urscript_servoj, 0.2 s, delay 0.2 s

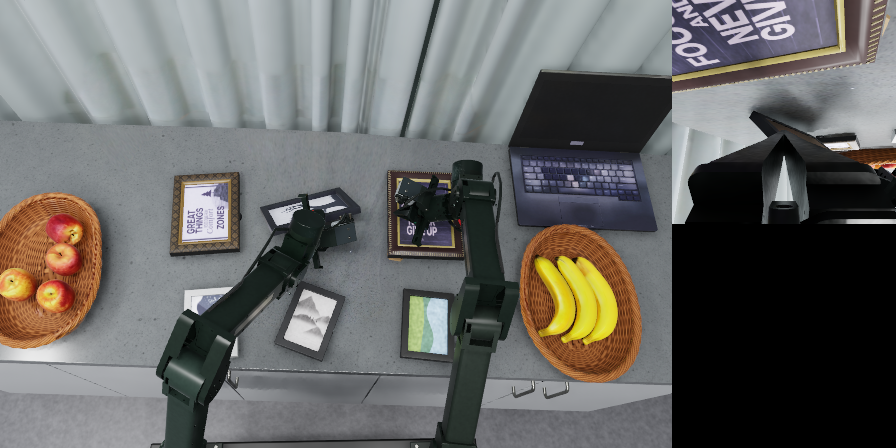R joints -7 138 121 -60 -45 -71, 521 -186 84, 23 68 -70, -94 34 1, 0. L joints -30 117 79 1 -8 63, 503 -6 100, 76 -28 -59, 64 17 75, 16. Camera -8 2 1135, 43 -4 -90, -1 -100 4
servoj([-0.1292, 2.4058, 2.1084, -1.0454, -0.7828, -1.2395]) # right
rq_move(255) # right
servoj([-0.5192, 2.0498, 1.3874, 0.0158, -0.1458, 1.0985]) # left
rq_move(208) # left

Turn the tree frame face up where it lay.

servoj([-0.5373, 2.1084, 1.3897, 0.0347, -0.1150, 1.0776]) # left
rq_move(96) # left
